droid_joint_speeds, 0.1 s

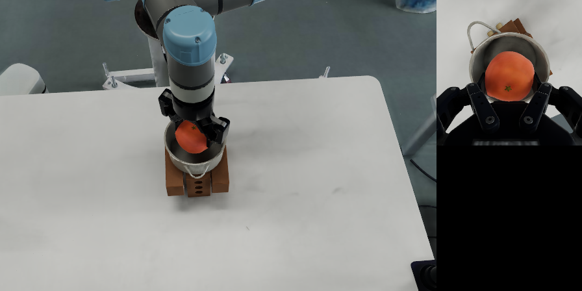R joints 136 -97 -106 -68 90 -126, 450 279 180, 0 -1 -100, 12 99 -1, 71. Camera 842 485 973, -43 -17 -88, -40 92 2

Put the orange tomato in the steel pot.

[0.00, -0.05, -0.09, 0.14, 0.00, 0.00, 0.65]
